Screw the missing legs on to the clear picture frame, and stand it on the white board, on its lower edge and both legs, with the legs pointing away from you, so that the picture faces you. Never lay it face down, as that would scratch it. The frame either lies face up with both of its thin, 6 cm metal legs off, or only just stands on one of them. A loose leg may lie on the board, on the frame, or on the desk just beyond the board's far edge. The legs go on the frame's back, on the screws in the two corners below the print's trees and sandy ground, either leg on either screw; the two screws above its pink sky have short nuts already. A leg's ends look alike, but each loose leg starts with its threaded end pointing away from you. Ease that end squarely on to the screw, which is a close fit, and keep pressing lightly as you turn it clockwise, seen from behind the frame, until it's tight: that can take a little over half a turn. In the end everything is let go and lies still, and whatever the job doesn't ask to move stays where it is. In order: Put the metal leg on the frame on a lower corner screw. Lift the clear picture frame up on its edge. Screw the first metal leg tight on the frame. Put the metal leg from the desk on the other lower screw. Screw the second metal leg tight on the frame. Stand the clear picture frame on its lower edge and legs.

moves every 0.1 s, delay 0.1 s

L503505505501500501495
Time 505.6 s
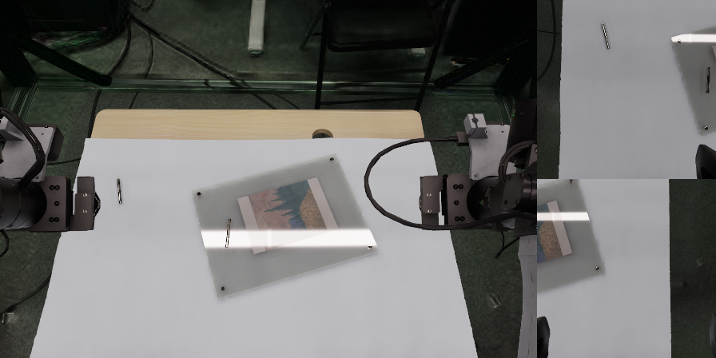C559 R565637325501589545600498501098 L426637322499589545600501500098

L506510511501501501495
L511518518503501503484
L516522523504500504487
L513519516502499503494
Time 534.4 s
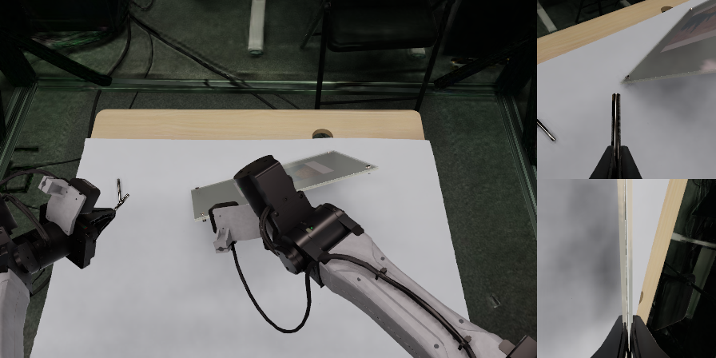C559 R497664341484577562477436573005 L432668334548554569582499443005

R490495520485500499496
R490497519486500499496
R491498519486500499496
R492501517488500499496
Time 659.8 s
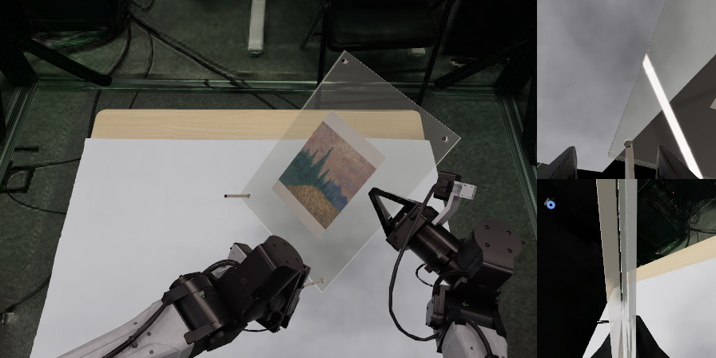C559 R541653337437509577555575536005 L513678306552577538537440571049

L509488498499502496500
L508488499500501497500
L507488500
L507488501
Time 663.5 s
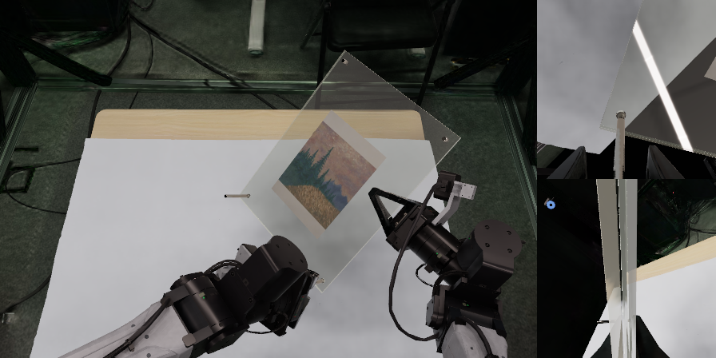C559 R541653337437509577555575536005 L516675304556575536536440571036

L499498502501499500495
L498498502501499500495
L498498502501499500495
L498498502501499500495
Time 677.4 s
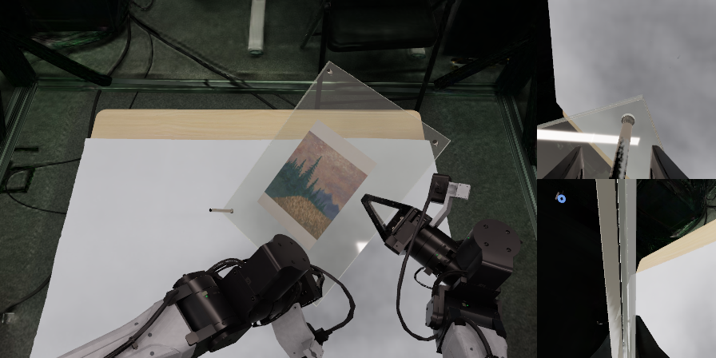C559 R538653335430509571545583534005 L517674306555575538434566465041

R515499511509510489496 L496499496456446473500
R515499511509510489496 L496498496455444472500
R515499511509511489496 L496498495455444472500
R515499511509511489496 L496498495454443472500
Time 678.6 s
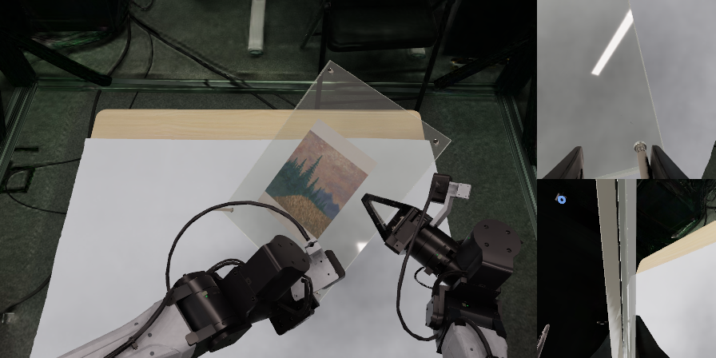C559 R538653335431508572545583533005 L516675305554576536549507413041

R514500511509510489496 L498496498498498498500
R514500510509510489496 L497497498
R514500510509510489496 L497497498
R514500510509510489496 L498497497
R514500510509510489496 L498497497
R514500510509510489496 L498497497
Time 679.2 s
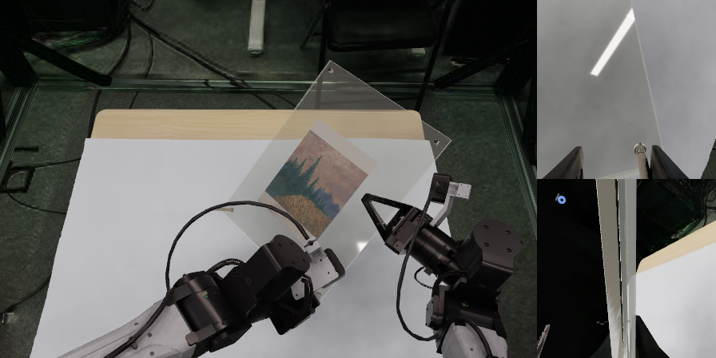C559 R538653335431508572545582534005 L516675306554576537549507413041

R514501510508509490496 L497497498
R512502509506508491496 L497497498
R510502507505507493496 L497497497
R508502506504506494496 L498497497
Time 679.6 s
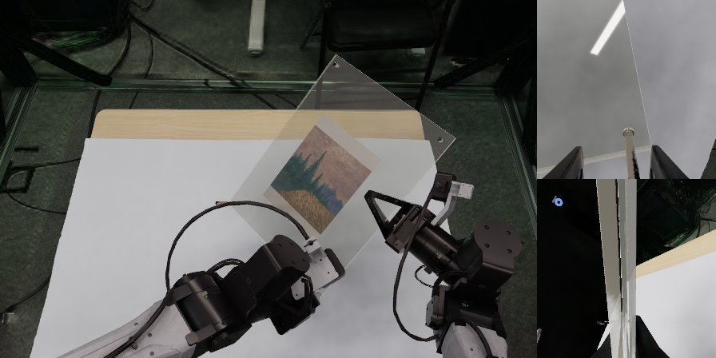C559 R539652336434508575550579536005 L516675306554576537549507413041

R508502505503505495496 L498497497
R507502505503505495496 L497497497
R507502505503505495496 L497497498
R507502505503505495496 L497497498
R507502505503505495496 L498497497
R507502504503504495496 L498497497
R507502504503504495496 L498497497
R507502504503504495496 L497497498
R506502504503504495496 L497497498
R506502504503504495496 L497497497
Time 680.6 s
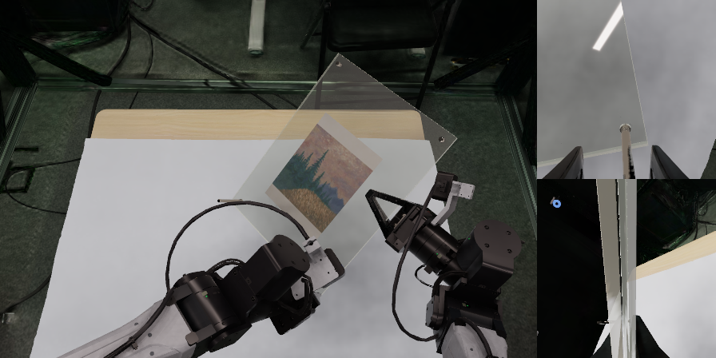C559 R540652336434508575551578536005 L516675306554576537549507413041

R506502504502504496496 L498497497
R505502504502504497496 L498497497
R505502504502503497496 L497497497
R505502503501503497496 L497497498
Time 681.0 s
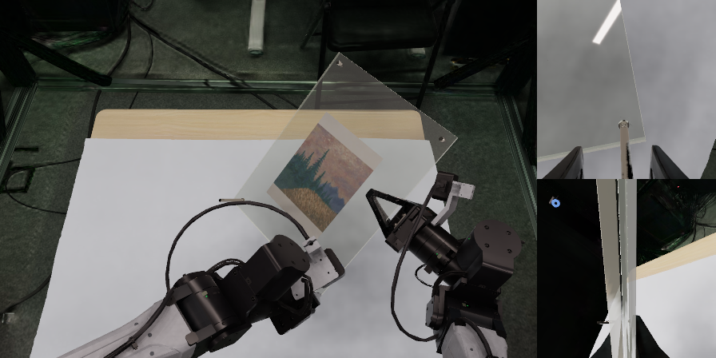C559 R540652337435508576552577536005 L516675306554576537549507413041

R505502503501503497496 L497497498
R505502503502503497496 L498497497
R505502503502503497496 L498497497
R505502503501503497496 L498497497
R505502503501503497496 L497497498
R505502503501503497496 L497497498
R504502503501503497496 L497497497
R504502503501503497496 L498497497
R505502503501503497496 L498497497
R505502503501503497496 L497497497
R505501503501503498496 L497497497
R505501503502503498496 L497497498
R505501503501503498496 L497497498
R505502503501503498496 L498497497
R504502503501503498496 L498497497
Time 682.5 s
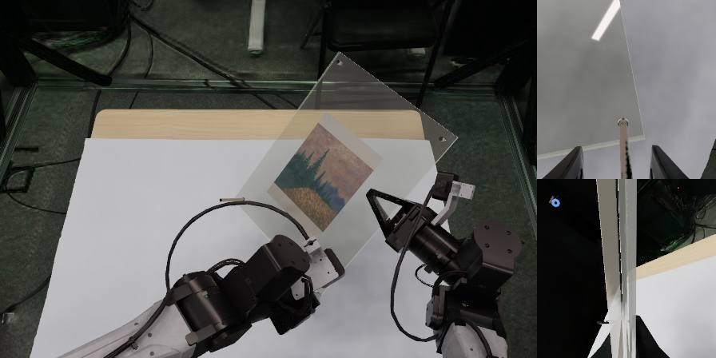C559 R540652337435508576553577537005 L516675306554576537549507413041

R504502503501503498496 L498497497
R505502503501503498496 L497497498
R505503503501503498496 L497497498
R504502503501503498496 L498495496499499499490
R505503503501503498496 L500494495499499498490
R505503503501503498496 L499494496499499498488
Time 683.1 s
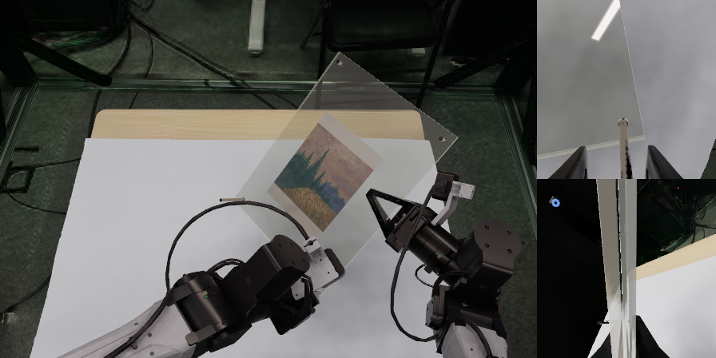C559 R540652337435508576553577537005 L516675306554576537549507413032

R505503503501503498496 L499494496499499499493
R504503503501503498496 L499494496
R504503503501503498496 L499494496
R504503503500503498496 L499494496
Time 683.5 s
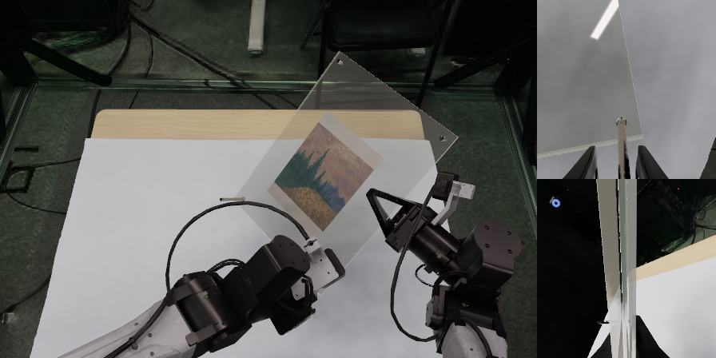C559 R540652337435508576553576537005 L516675305554576536549506413025

R504503503500503498496 L499494496
R504503502500503498496 L499493496
R504503502500502498496 L499494496
R503503502 L500492498
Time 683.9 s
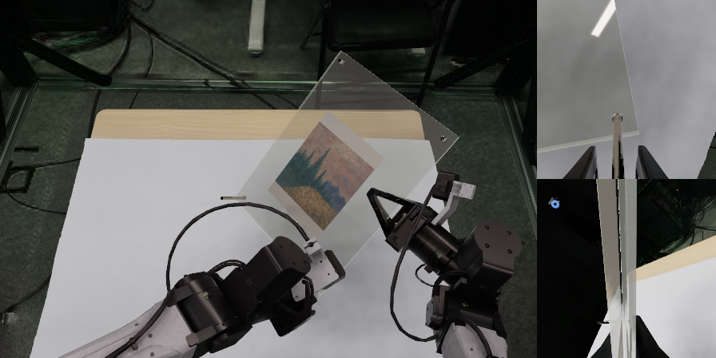C559 R540652337436508576553576537005 L516675305554576536549506413025

R503503502 L500492499
R503503502 L500492499
R503503502 L500492499
R503503502 L500492499
R503503502 L500492499
R503502502 L500492499
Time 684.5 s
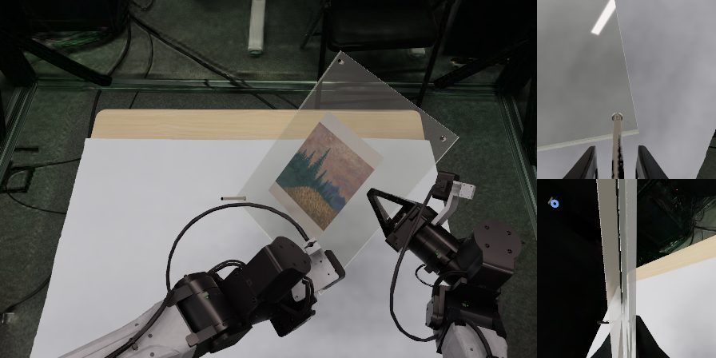C559 R540652337436509576554576537005 L516674305554576536550505413025

R503502502 L500494499
R502501502 L500497499
R502501501
R502501501
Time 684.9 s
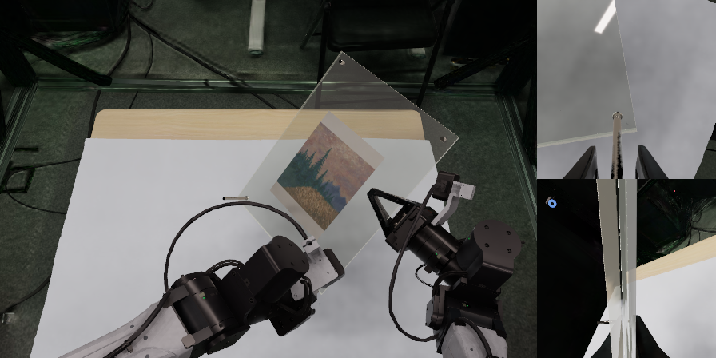C559 R541653337437509577555575536005 L516673304555575536550505414025

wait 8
L500500500500500499490
L500500500500500500490
L500501500500500500486
L500501500500500500488
L500501500500500500492
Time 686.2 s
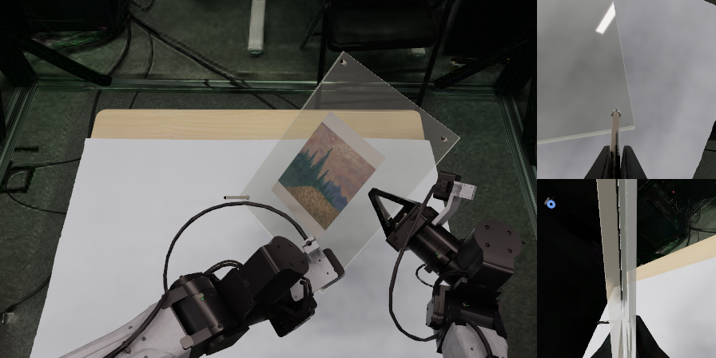C559 R541653337437509577555575536005 L516673305555575537550505414005

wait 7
R499499500 L501502500
L501503501
R498499499499500501496 L501503501511514507496
R498499499 L501503500521528514496
R498498499 L501503500531540520496
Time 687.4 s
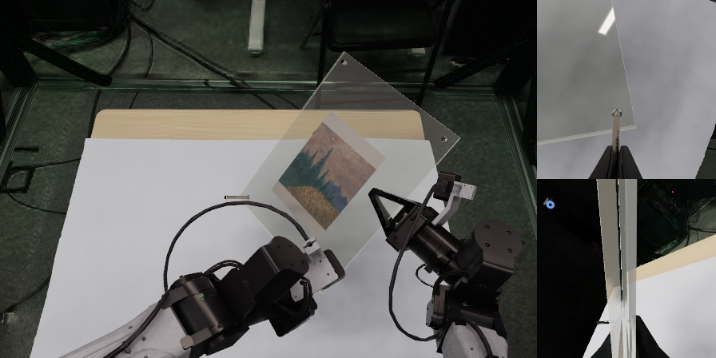C559 R541653337437509577555576535005 L516673305555575537543513410005

R497498499 L501503500536546523496
R497498499 L501503501538549524496
R497498499 L501503501539551525496
R498498499 L501503501540552526496
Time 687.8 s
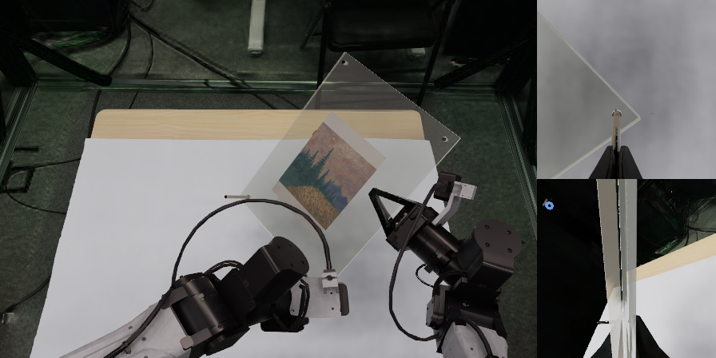C559 R541653337438509578555576535005 L516673304555575537496546411005

R497498498 L501503501541553526496
R498498498 L501503501541553526496
R497498498 L501503501542554526496
R497498498 L501503501532541520496
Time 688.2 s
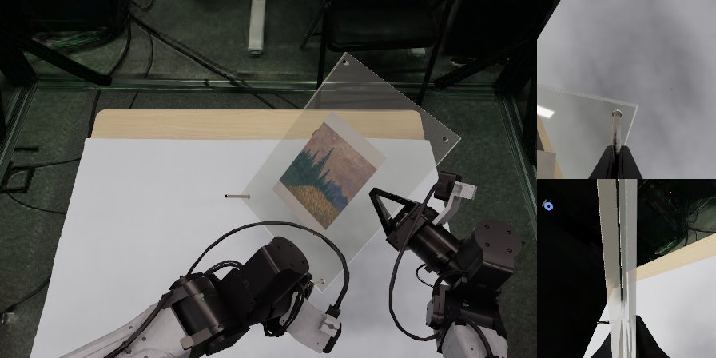C559 R541653338438510578555576535005 L516673304555575537447565445005

R497498498 L501503501521527514496
R497498498 L501503501512516508496
R498498498 L501502501508510505496
R498498498 L501502501506507504496
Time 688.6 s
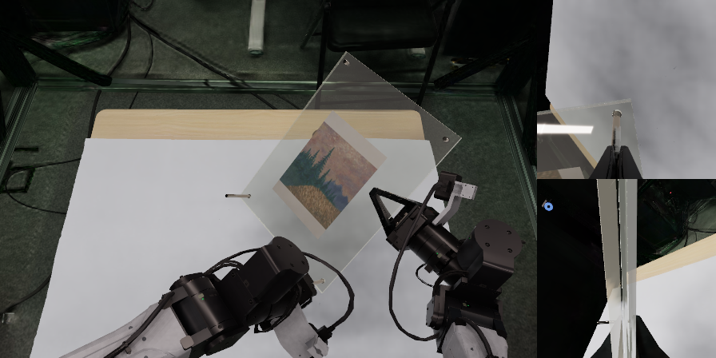C559 R541653338438509578555576535005 L516673304555575537433566466005

R498498498 L501502501505506503496
R497498498 L501502501504506503496
R497498498 L501503501504505503496
R497498498 L501502501504505502496
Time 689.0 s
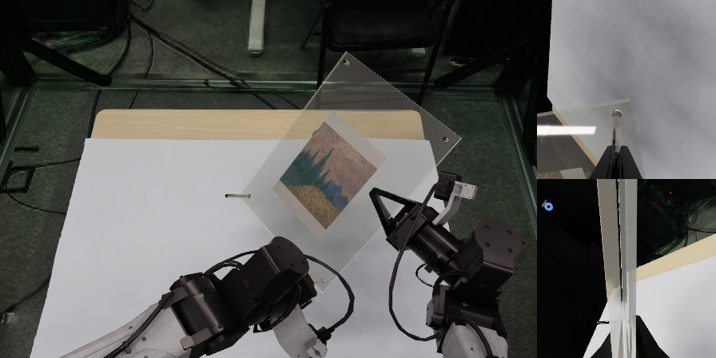C559 R541653338438509578555576535005 L516673304555575537432566467005

R498498498 L501502501504505502496
R498498498 L501502501504505502496
R498498498 L501503501504505502496
R498498498 L501503501504505502496
R498499498 L501503501503505502538
R498499499 L501503501503505502538
R498498499 L500504500502504502522
R498497499 L500504500501502502500
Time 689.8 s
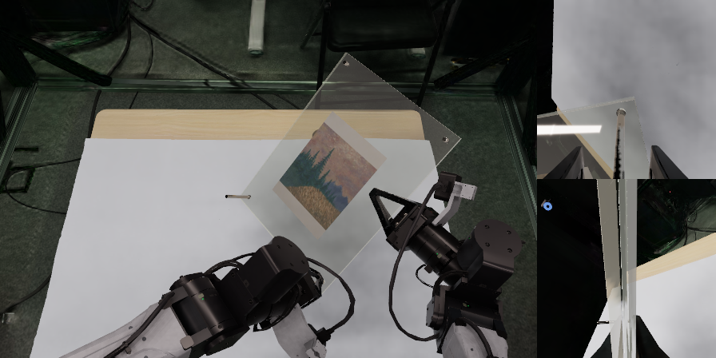C559 R541653337438510578555576534005 L516672304555575537431566471041

R498497499 L500504500
R498497499 L500504500
R498497499 L500504500
R499498499 L500504500
R499498500502499500496 L496499497
R500498500 L492494495
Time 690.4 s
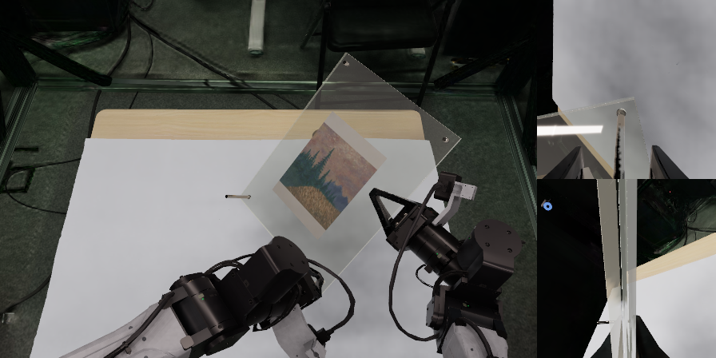C559 R541653338438509578555576535005 L516673304555575537430565471041

L485484491
L481473490
L484471497499494493500
L488474504497487488500
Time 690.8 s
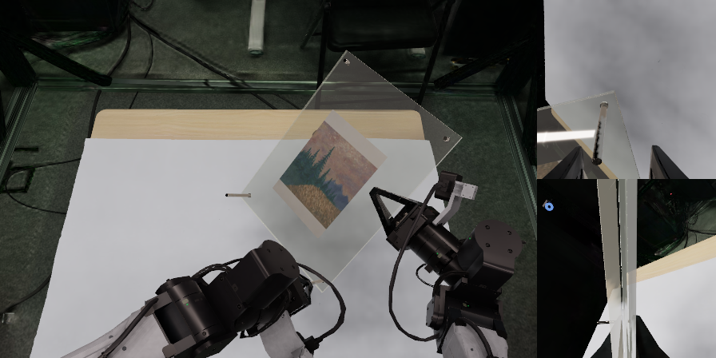C559 R541652338438509578556575536005 L511668301554575537429565472041

R498498500501503495496 L489486509494482486500
R497495500501508490496 L489494513491479486500
R499489502503513485496 L488503514489478486500
R502477505509515481496 L487508513487477487500
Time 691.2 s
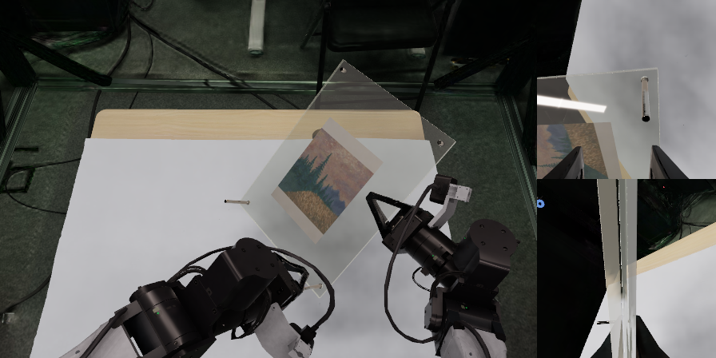C559 R539656336442518580561574528005 L509662304560567544448574458041

R506470507512517479496 L486508513487477486500
R508472508511518478496 L485506513487477485500
R508475507510519479496 L484507513487477485500
R509476507509519479496 L485507513487477485500
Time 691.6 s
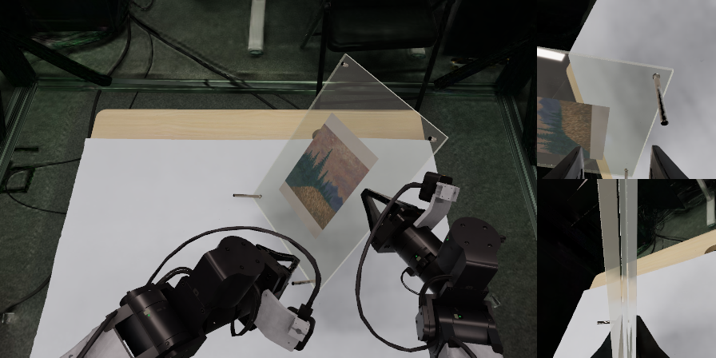C559 R537652337454522586575561525005 L507661307561562550467576444041

R511475506509520479496 L485507513487477484500
R512474506510520479496 L484507513487477484500
R513474505511521479496 L483507513487478483500
R514475505511521479496 L483506513487478483500
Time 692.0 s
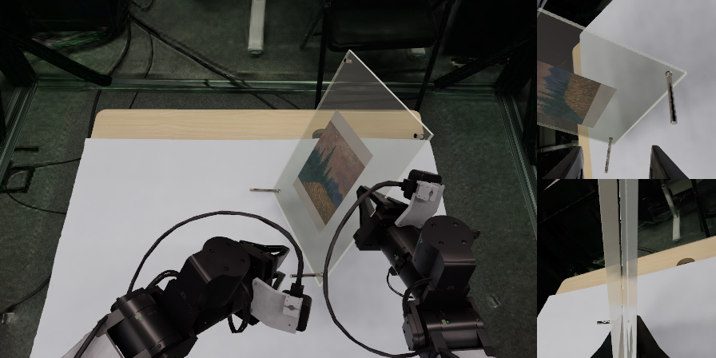C559 R535651338470527592589543516005 L504660311561555557496574433041

R515477504510521479496 L483507512487479483500
R516478503510522480496 L483507512487479482500
R516480503509523480496 L483507512487479481500
R516483504509523480496 L482507511487480481500
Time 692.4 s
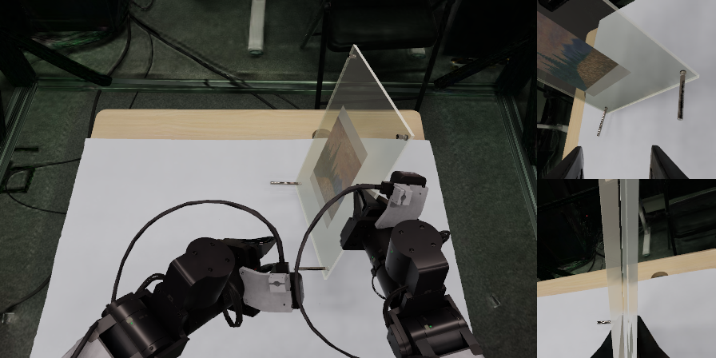C559 R534650338487526596597524507005 L500659315560549563522566428041

R517488504509523480496 L482507511487480481500
R518493503508524480496 L482507511488481481500
R519501501506524480496 L482507510488481480500
R519511499503524480496 L481507510488481480500
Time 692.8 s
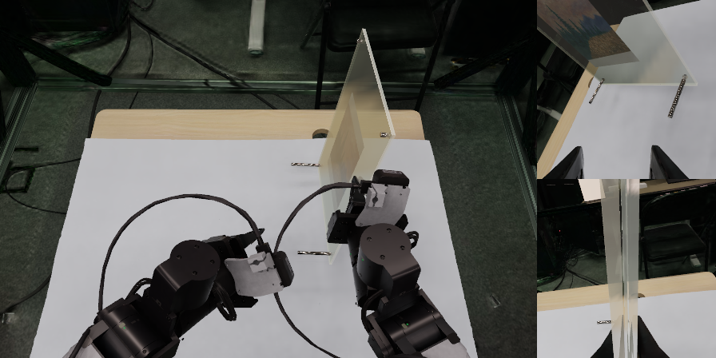C559 R533647340504515599599510495005 L497658317558542569546553429041

R519519497501524479496 L480507510488482479500
R518523495499523479496 L480507510488482479500
R518522494498522479496 L480508509488483479500
R518521493498522480496 L481507508488483478500
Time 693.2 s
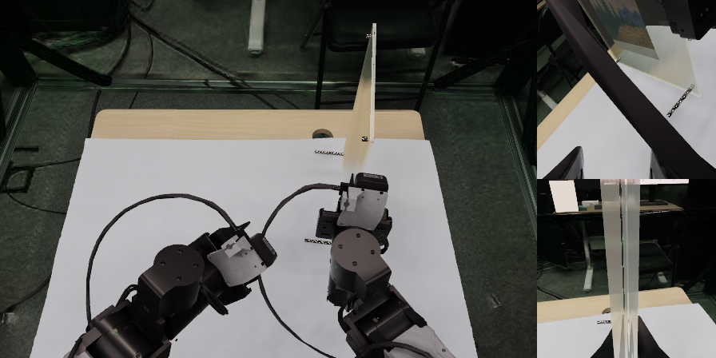C559 R533650342520508598598495480005 L493657320556535575566536434041

R517518492498519483496 L481508508489484479500
R516517491496516485496 L482508507490486481500
R515516491495513488496 L483509507491487484500
R513515491496511490496 L485509506491488485500
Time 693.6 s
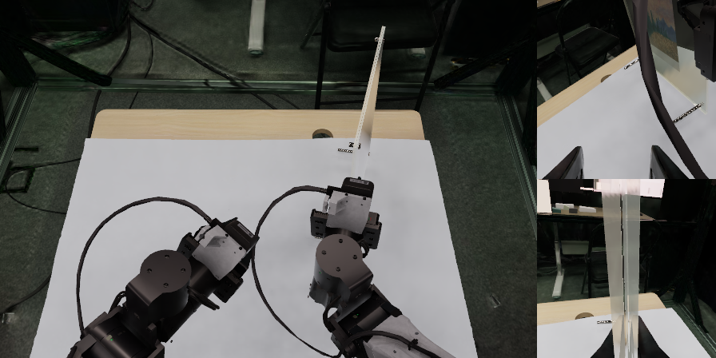C559 R534652342530505595595487471005 L489656322553530579578520440041

R511514492497510491496 L485508506492488486500
R509515492496509491496 L484508506492488486500
R509515492495508491496 L486509505493490489500
R509514492496506492496 L488510504495493493500
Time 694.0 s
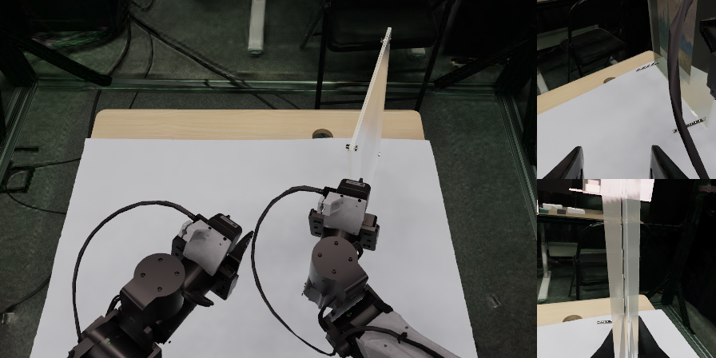C559 R535653341535502594593484466005 L487656323550527582584505447041

R509512492496506494496 L491510503496495496500
R508512493496505494496 L492510503497496498500
R508512493495505495496 L493509502497497499500
R507513493495504495496 L493510502498497500500
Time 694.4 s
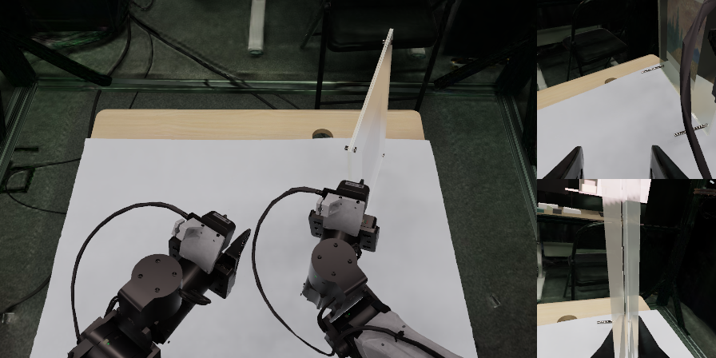C559 R535653341536501593592483465005 L486656323550526583585503448041

R507512493496504495496 L493510502498497500500
R507511493496504496496 L493510502498497500500
R507511493496504496496 L493510502498497500500
R507511493496504496496 L493510502498497500500
R507511493496504496496 L493510501498497500500
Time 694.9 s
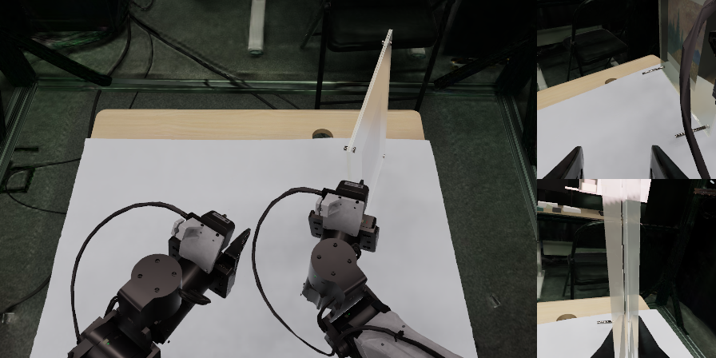C559 R535653341536502593592482465005 L486656323549527583585502448041

R507511493496504496496 L495507501498498500500
R507511493496504496496 L497503501
R507511493496504496496 L497502501
R507511493496504496496 L498503501
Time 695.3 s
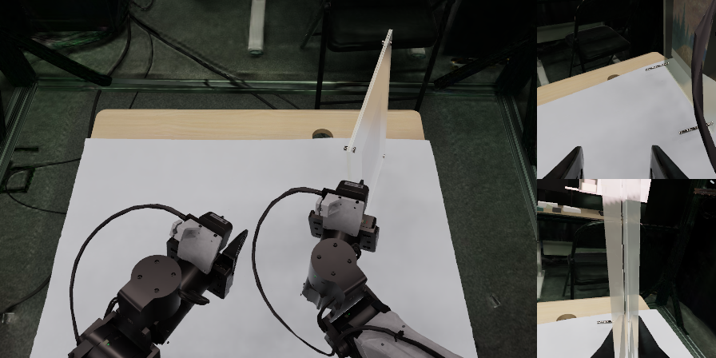C559 R535654341536502593592481465005 L485657323548527583586502449041

R507509494497504496496 L498502500
R505505496498503497496 L499502500
R503502498 L499502500
L499503500
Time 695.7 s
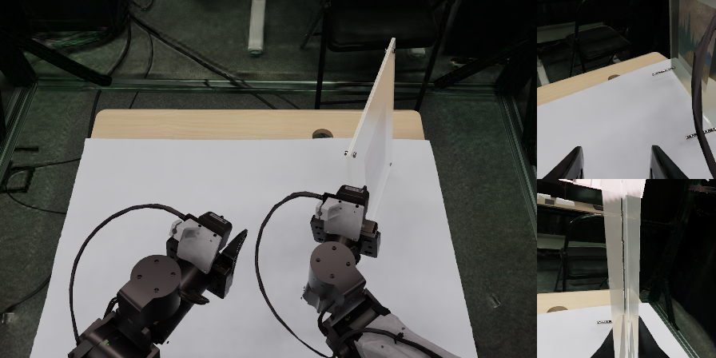C559 R537655340539503592590478463005 L485657323548527583586502449041

L498503500
L498503500
L499503500
L499503500
L498503500
L499503500
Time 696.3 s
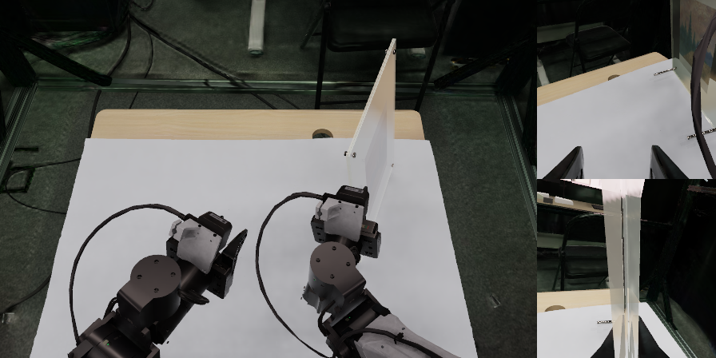C559 R537656340539503592590477463005 L485657323548527583586502449041

L499503500
L499503500
L498503500
L498503500
R500505500 L499503500
R500510500 L499503500
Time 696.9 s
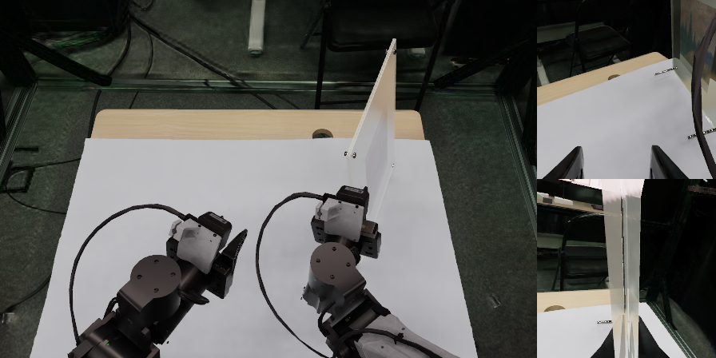C559 R537656340539503592590479462005 L485657323548527583586502449041

R499515500 L499503500
R499516500 L499503500
R500511500 L499502500
R500508501 L499502500
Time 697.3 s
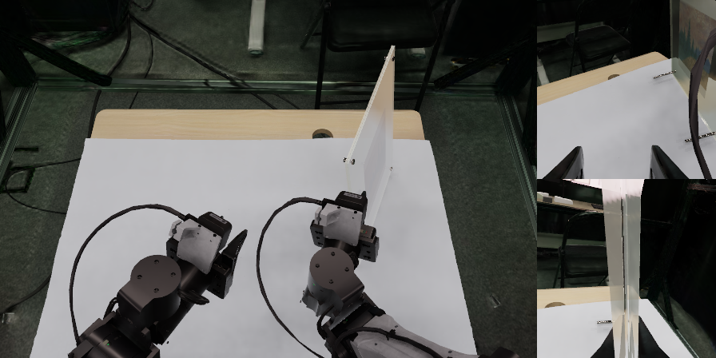C559 R537660339539503592590478463005 L485658323548528583586502449041

R500507501
R500508501
R500509500
R500508500
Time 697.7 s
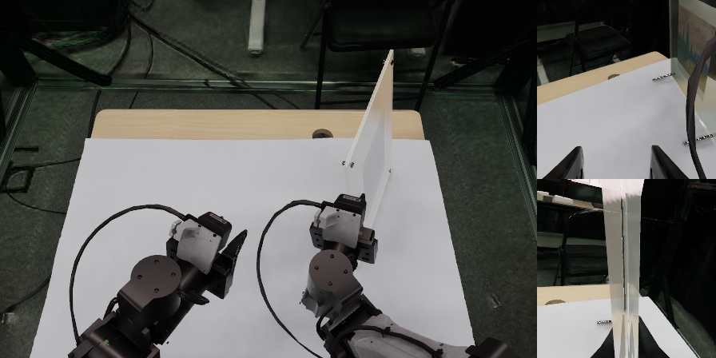C559 R537662340539503592590479462005 L485658323548528583586501449041

R500508500
R500508500
R500507501
R499506501
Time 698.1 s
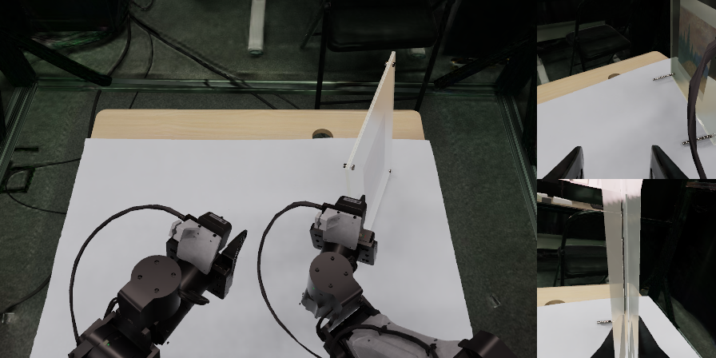C559 R537662339540502592590480462005 L485658323548528583586501449041

R499506501
R499506501
R499506501
R499506501
R499506501
R499505500
R499505500
R499505500
R499505500
R499505500
R499505500
R499505500
R499505500
R499504500
R500504500
R500503500499500499540
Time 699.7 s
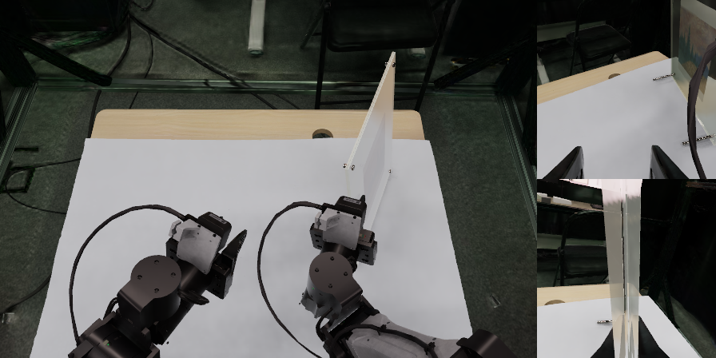C559 R537662339540502592590480461012 L485658323548528583586502450041

R500502500499500499540
R500501500500500500540
R500500500500500500526
R500501500500500500517
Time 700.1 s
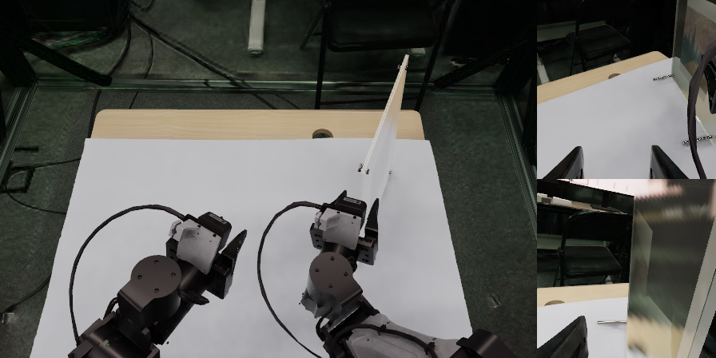C559 R537662340540502592590480461064 L485658323548528583586502450041

R500501500499500500505
R498501496
R496501491
R494499483
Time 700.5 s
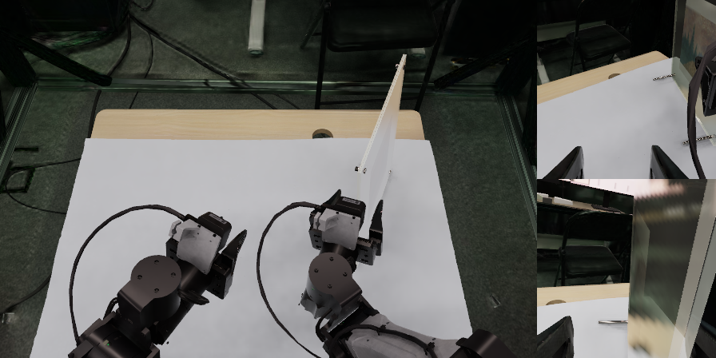C559 R535662339538502592591479463068 L485658323548528583586502450041

R494498475
R494498467500503500500
R494499463499504500500
R498500468497505500500
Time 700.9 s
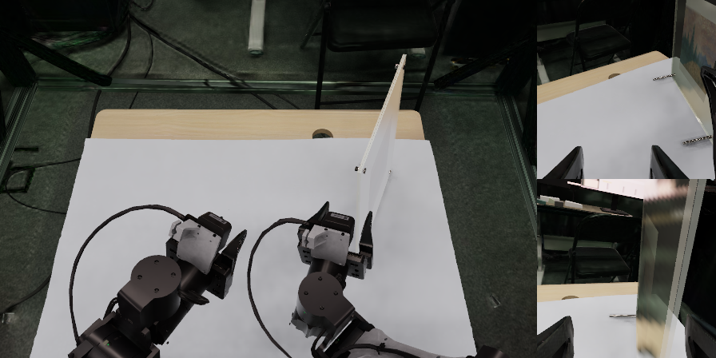C559 R529661330535502594592479466068 L485658323548528583586502450041

R502499474497506501500
R505496481499507505500
R504493485501506507500
R503487489504505511500
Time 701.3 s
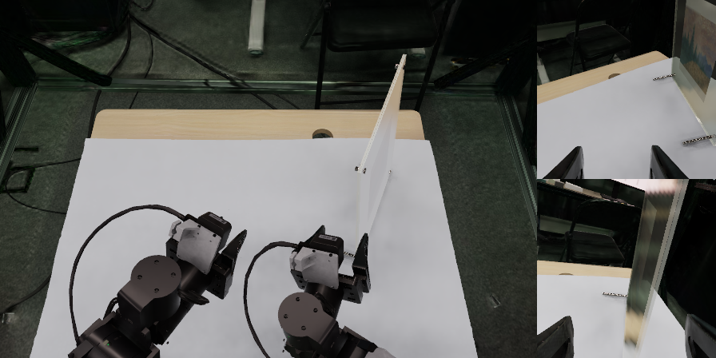C559 R529664323537507593589468467068 L485658323548528583586502450041

R502484491505504512500
R502484492505504512500
R502485493505504513500
R504484494505504514500
